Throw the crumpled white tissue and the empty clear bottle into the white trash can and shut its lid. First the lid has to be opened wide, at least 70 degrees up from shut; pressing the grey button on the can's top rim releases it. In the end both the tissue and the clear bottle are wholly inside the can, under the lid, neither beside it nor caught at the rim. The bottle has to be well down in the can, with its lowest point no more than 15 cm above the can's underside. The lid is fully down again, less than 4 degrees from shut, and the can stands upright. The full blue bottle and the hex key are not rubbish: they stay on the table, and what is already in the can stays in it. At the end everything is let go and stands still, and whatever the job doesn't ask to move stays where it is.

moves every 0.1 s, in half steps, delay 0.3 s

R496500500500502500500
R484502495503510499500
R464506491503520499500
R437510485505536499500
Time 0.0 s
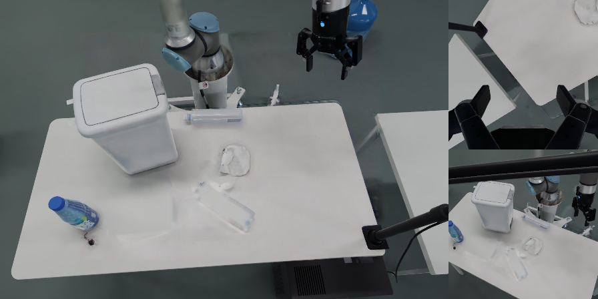C563 R566642371519594472574468441088

R411514478508550498500
R385520475511564497500
R360524475511578497500
R340526477512590495500
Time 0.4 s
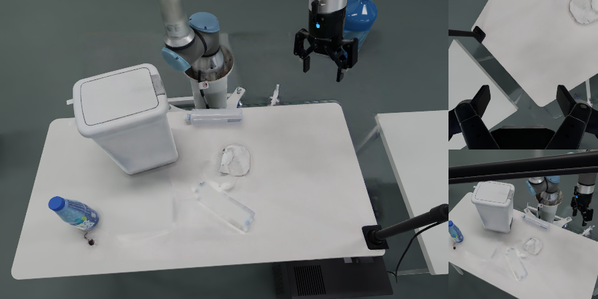C563 R562643370517594472569468435088

R322530480512600495500
R306532487512608495500
R297534496509614496500
R289536505509620496500
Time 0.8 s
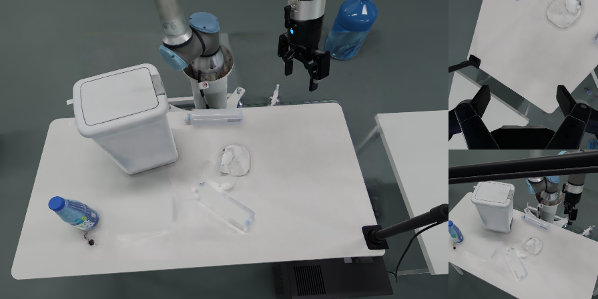C563 R547645366510596472546471416088

R286536515506622497500
R287536525505624499500
R290536536504624498500
R297534544503622499500
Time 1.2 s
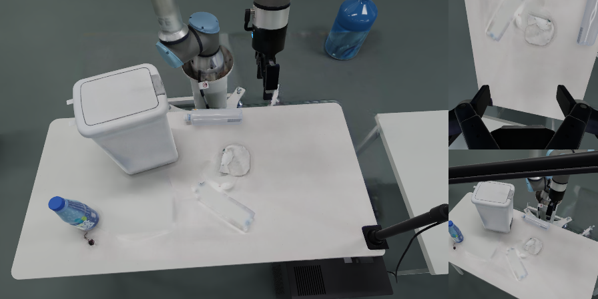C563 R523649365499597475502475403088

R306534552500618500500
R319532557499612502500
R333530561499606502500
R351526562496596502500
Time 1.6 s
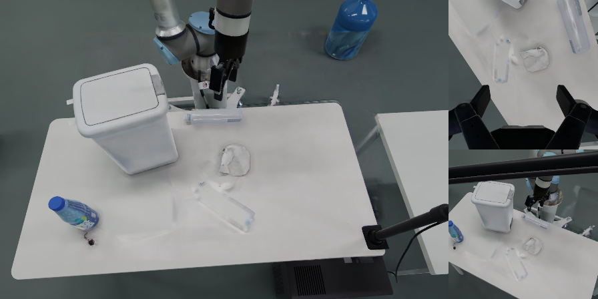C563 R498654369488597480454477414088

R371524559496586502500
R391520553496572502500
R414516545498558503500
R439512534498542503500
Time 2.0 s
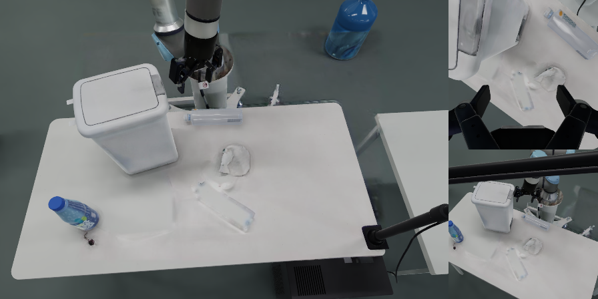C563 R477657376480597487421476443088

R459508523499526502500
R476504514499516502500
R487502506500508500500
R494500503
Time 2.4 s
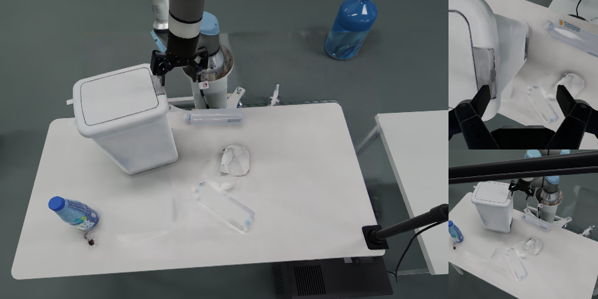C563 R466660381476597491410474465088

hold
hold
hold
hold
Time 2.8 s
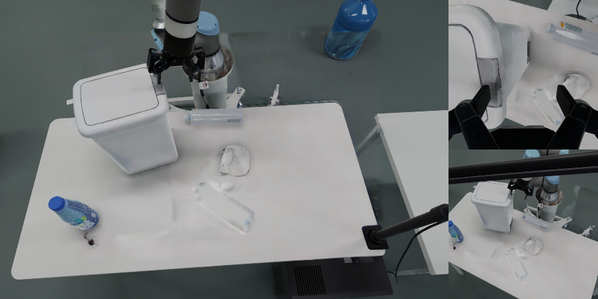C563 R464660382475597492408474470088

R500500500
R500504500
R500506500
R502508501
R502510501
R502510501
R502510501
R502508501
R502508501
R500508500
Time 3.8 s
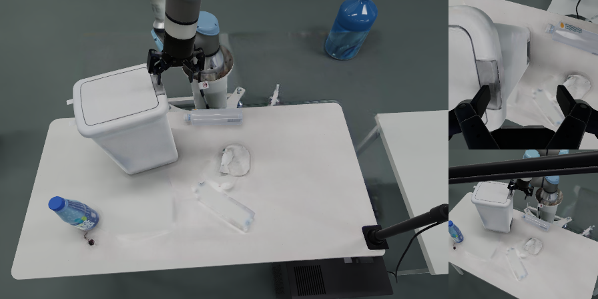C563 R464661382475597493408474470088

R501508498
R501508498
R500508500
R500510500
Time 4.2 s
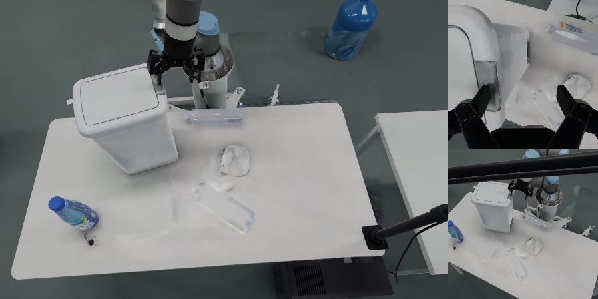C563 R464662382475597493408474470088

R500510500
R500508500
R500508500
R500508500
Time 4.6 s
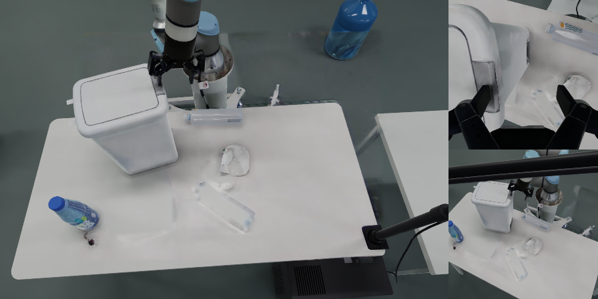C563 R464663382475597493408474470088

R500508500
R500510500
R500500500
hold
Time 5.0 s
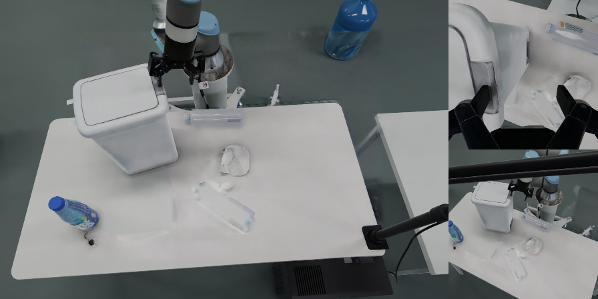C563 R464663382475597492408474470088

hold
hold
R510472494499502497500
R519448488500506496500
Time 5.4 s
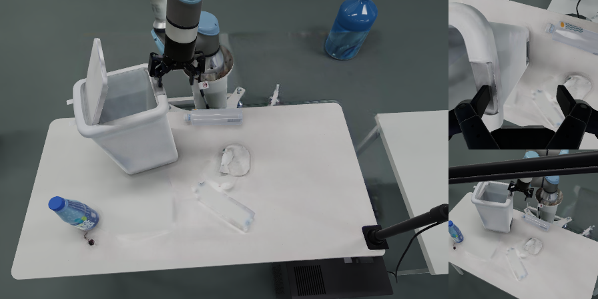C563 R464664382475597492408474470088

R545428470501512491500
R569416457501518487500
R576422452502520485500
R576432452502520485500
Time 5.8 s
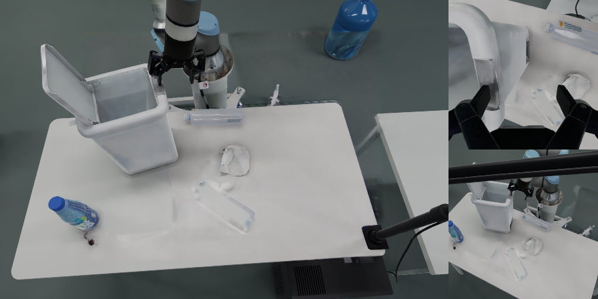C563 R465661382476597493408475471088

R558452464502516489500
R539470476501510494500
R521484487502506497500
R510494494
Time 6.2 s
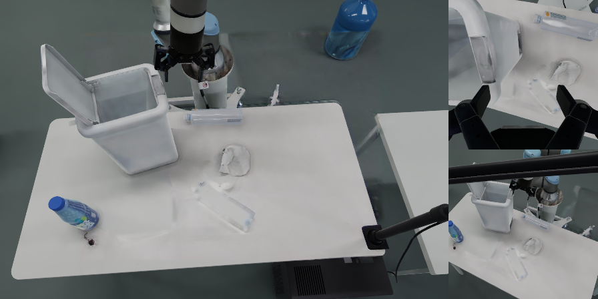C563 R473651376481598495404481478088

R506498497
hold
hold
hold
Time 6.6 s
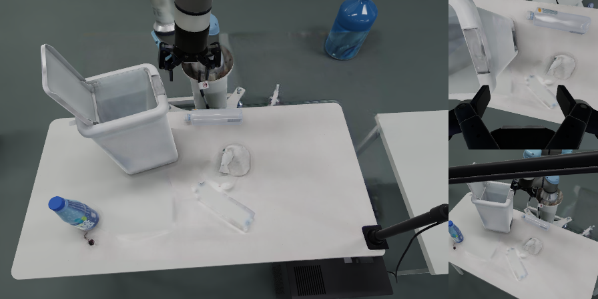C563 R476648374483598496403483481088

hold
R506510494
R516534479498502499500
R531570458498506496500
R549616436500510493500
R566662418499514490500
R578706409500516488500
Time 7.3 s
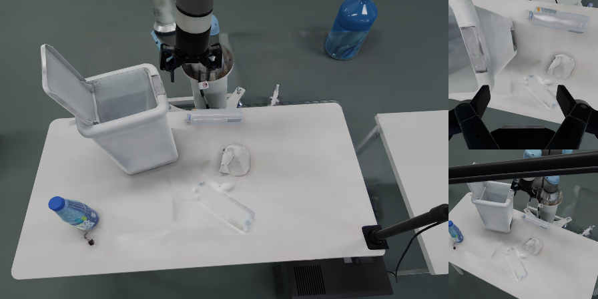C563 R478650373484599496403483482088

R586742411501518487500
R566696434502514489500
R565710447502516489500
R561722462503518488500
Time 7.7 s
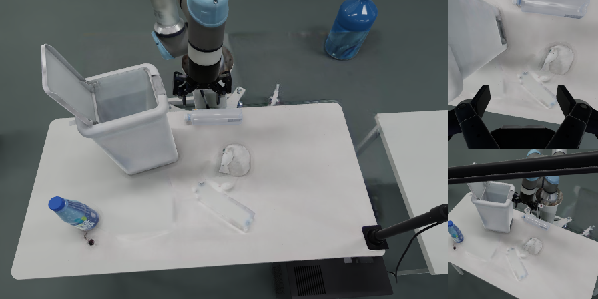C563 R485667364487599497402487487088

R562742473503520488500
R558750487502520485500
R549740503504520486500
R539714516503518488500
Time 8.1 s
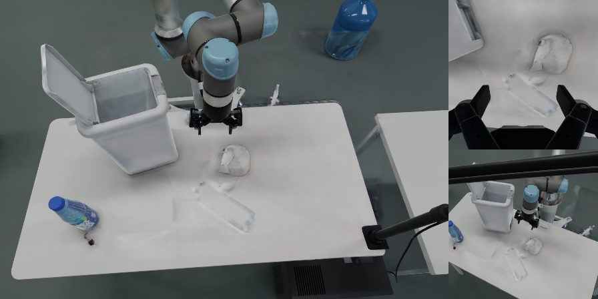C563 R493693356492600498401491494088

R528676523503514490500
R519630523502510492500
R511584518500506496500
R505548512
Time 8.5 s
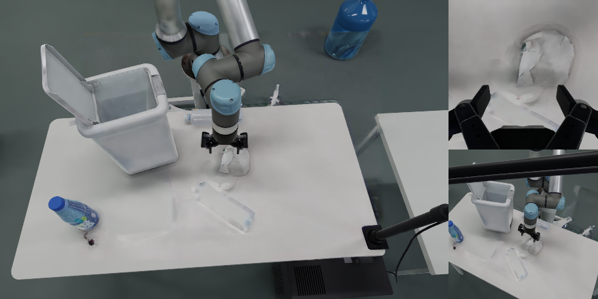C563 R500721355497600500400497502088

R502526508
R500512504
R501506503
hold
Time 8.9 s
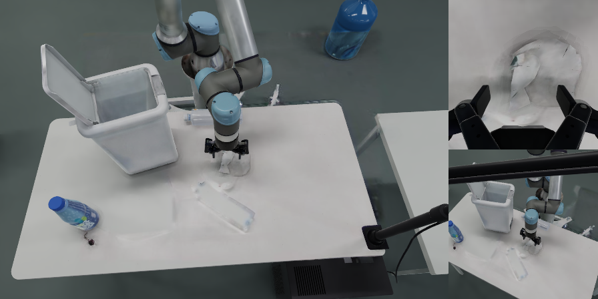C563 R502734357500600500400500505088

hold
hold
R499506502500500500460
R497510501500500500460
R497514501500500500460
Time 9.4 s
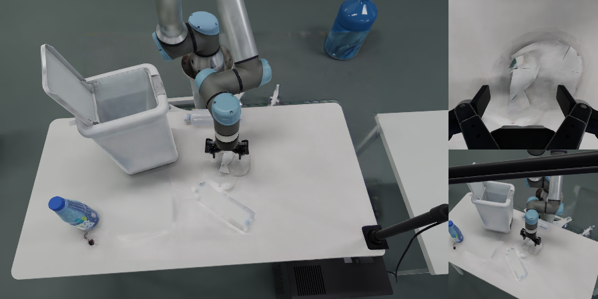C563 R502734358500600500400500505088

R497518501
R497518501500500500460
R497516501500500500460
R497512501500500500460
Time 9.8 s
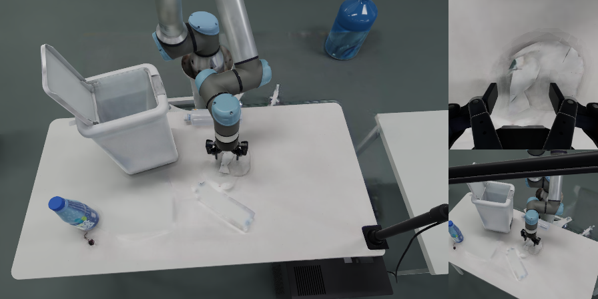C563 R502735358500600500400500505063

R497510501500500500460
R497506501500500500468
R497502501500500500473
R497500501500500500473
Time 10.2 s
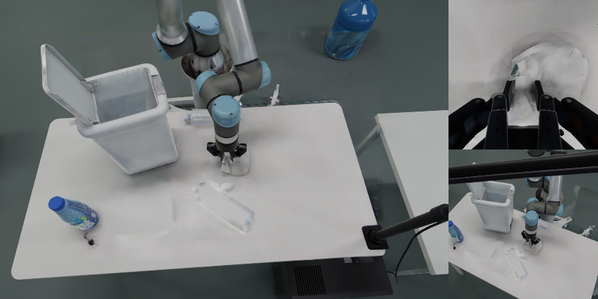C563 R502737358500600500400500505030

R497498501500500500473
R498494499
R498492499
R498490499
R498488499
R498460499
R498434499500502500490
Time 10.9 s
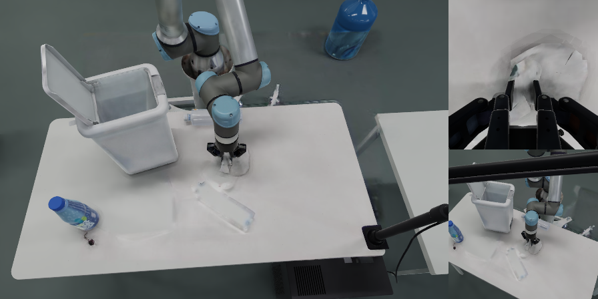C563 R502738358500600500400500505028

R492392502500508500490
R485358503500512500490
R475334507500520500490
R467318509500524500490
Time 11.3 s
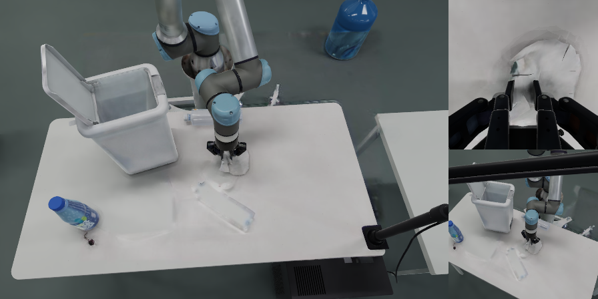C563 R502734358500600500400500505028

R473356507500520500490
R467352509500522500490
R464346510500524500490
R462332510500526500490
